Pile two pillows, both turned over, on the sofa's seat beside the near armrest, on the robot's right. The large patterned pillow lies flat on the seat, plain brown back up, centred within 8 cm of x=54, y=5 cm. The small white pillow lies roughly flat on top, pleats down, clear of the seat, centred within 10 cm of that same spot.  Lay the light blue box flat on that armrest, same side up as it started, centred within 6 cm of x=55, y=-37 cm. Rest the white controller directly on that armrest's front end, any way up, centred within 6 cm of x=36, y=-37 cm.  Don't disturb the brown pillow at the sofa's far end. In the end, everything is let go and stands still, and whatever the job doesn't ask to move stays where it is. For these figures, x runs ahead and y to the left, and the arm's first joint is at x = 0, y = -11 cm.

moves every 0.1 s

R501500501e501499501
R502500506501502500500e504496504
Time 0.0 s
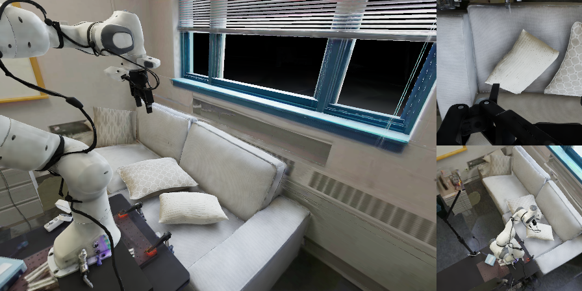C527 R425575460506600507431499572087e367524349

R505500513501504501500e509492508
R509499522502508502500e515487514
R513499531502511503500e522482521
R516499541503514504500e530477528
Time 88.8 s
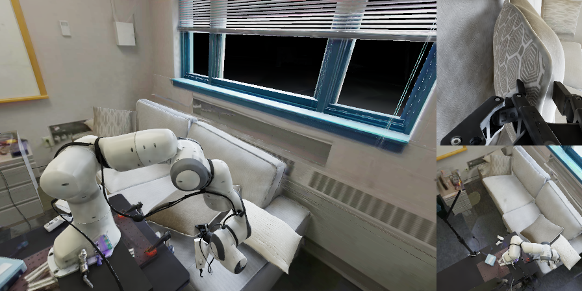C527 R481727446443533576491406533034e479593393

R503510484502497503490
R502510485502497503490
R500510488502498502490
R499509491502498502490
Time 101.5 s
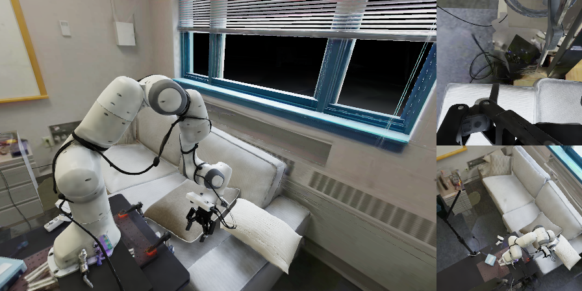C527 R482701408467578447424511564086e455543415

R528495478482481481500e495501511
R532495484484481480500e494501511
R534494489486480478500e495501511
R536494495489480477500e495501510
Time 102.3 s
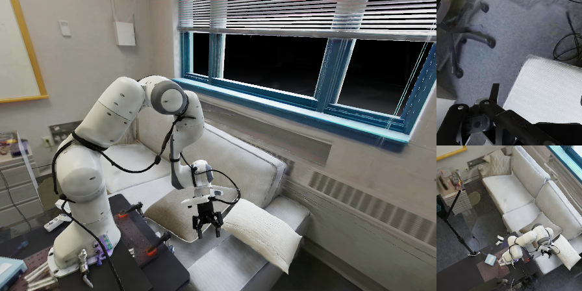C527 R501700407524568430418553523086e453545420

R533494522502479479500e494501510
R531494527504479480500e494501509
R528495531506479481500e494501509
R525495534507480482500e494501509
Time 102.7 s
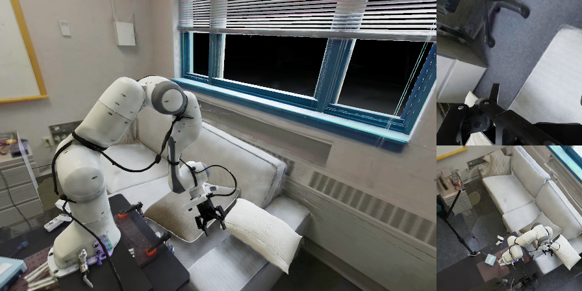C527 R509699415550564441425566508086e452546423

R522496536509480484500e494501509
R519497538510480486500e494501509
R516497539511481487500e494501508
R512497539511482489500e494500508
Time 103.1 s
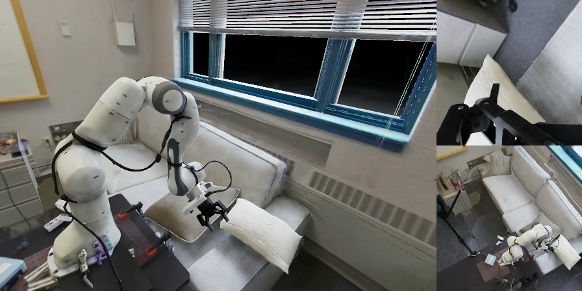C527 R514700426568561459433574500086e450547425

R509498539512482490500e494500507
R506498539512483492500e494500507
R503499538512484493500e495500506
R501498536512485495500e495500506
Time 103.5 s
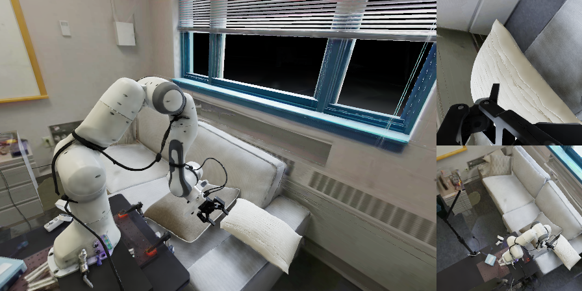C527 R515701437577560478438578497086e449547427

R499498534511486496500e495499505
R498498532510487497500e495499505
R498498529510488497500e495499504
R497498526509490498500e496499504
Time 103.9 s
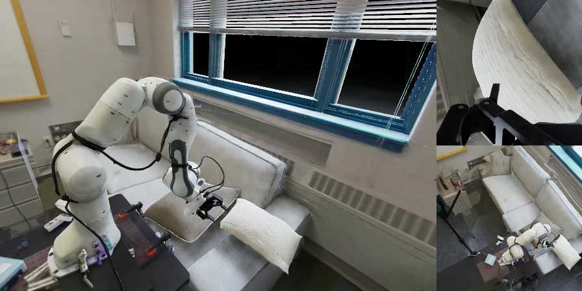C527 R514701446580560492440580496086e449548428

R497498523508491498500e496499503
R498498519507492499500e496499503
R499497516506494499500e497499502
R500497512505496499500e497498502
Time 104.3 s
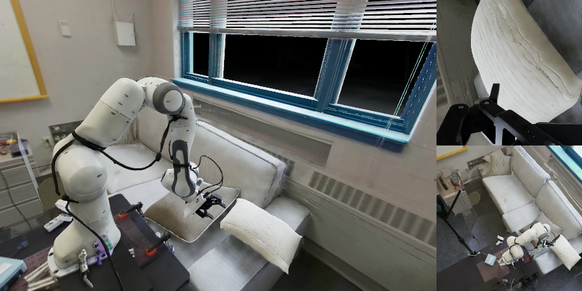C527 R512702450580560500440580495086e448548429

R501496508504497499500e497498501
R501496507504497499500
R501496506504498499500
R501496505503498499500
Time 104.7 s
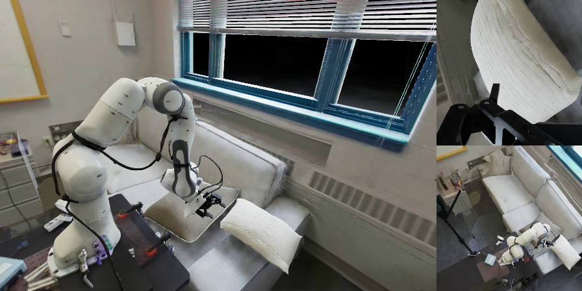C527 R512702451580560502440580496086e448548429

R502496504503498499500
R502496503502499499500
R502496501
R502496500
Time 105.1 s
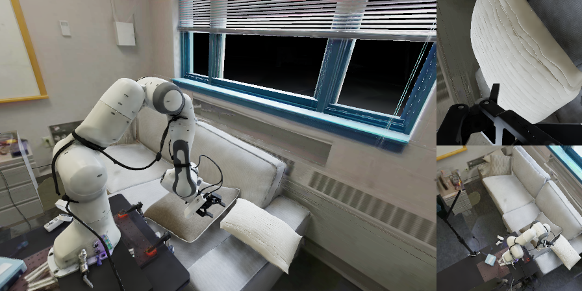C527 R512702452580560504440580497086e448548429

R502496500
R501497500
R501497500
R501497500
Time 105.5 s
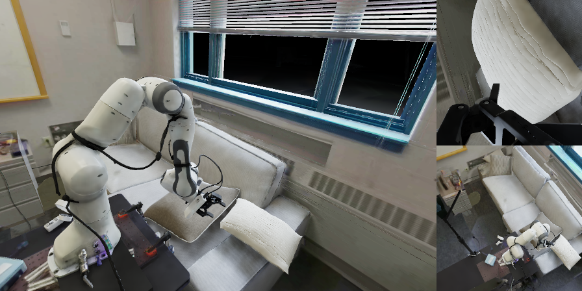C527 R512701452580559504441581497086e448548430

R501497500
R500498499
hold
hold
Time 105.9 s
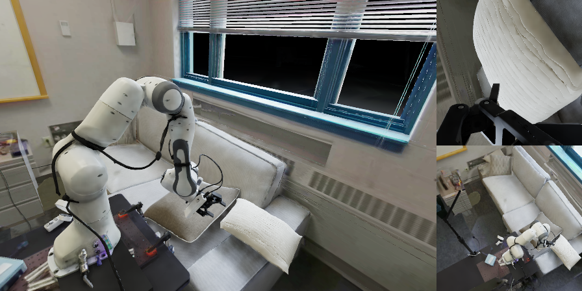C527 R513701452581559504441581497086e447547429

hold
hold
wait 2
R503514500500500495500
R505529500500501490500
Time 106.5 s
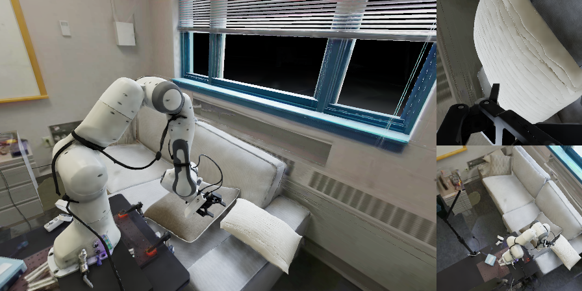C527 R513701452582557504443582497086e448549430

R506542500500502487500
R505556502501503486500
R507564504501503485500
R508564504501504486500
